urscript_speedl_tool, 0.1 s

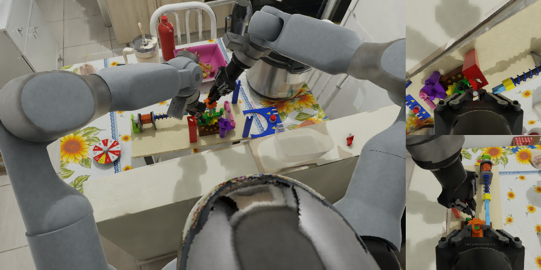R 24 703 577, -50 86 -12, -22 1 98, 19. L -24 767 554, 10 96 27, -93 0 36, 11. Camera 1019, 0 85 53, 100 0 0

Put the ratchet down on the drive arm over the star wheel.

speedl(in_tool([-0.021, -0.003, 0.014, 0.00, 0.02, -0.02]), a=5) # right
rq_move(255) # right
speedl(in_tool([0.010, -0.002, 0.004, -0.01, 0.03, 0.02]), a=5) # left
rq_move(255) # left
